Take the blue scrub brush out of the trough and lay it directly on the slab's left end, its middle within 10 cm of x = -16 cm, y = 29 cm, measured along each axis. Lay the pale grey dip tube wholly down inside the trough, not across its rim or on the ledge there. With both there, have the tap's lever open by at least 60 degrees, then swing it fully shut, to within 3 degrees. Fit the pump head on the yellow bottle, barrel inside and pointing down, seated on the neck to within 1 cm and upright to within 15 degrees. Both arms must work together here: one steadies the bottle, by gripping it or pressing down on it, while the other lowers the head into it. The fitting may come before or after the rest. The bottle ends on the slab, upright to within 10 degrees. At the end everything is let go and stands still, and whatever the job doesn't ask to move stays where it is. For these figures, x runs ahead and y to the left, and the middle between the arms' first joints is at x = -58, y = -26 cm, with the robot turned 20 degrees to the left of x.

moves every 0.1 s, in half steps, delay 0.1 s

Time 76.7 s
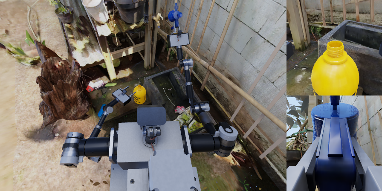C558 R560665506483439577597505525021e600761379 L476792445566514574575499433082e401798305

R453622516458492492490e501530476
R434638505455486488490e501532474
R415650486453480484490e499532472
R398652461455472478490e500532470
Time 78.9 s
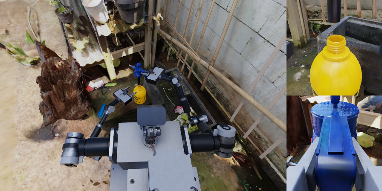C558 R500747459418527550553501585021e600780360 L479799449566518573575499434082e403797309

L555582553491502510500e535488564
L538554534494502508500e524490545
L515520515e511496519
L504502502
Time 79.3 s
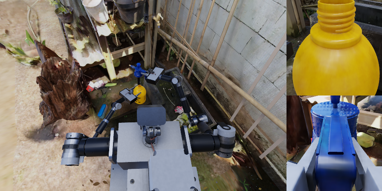C558 R500747459418527550553501585021e600780360 L488813458565526572574500433082e408796320

hold
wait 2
R502504500 L500504500
R502508502 L500508500
R502510500 L498508500
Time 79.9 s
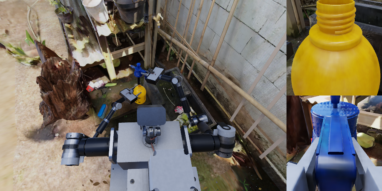C558 R500747459418526550552501585021e600780360 L489813458565526572574500433082e409796320

R502510500 L498506498
R504508500 L498506498
R504508500 L500506500
R502506500 L500506500
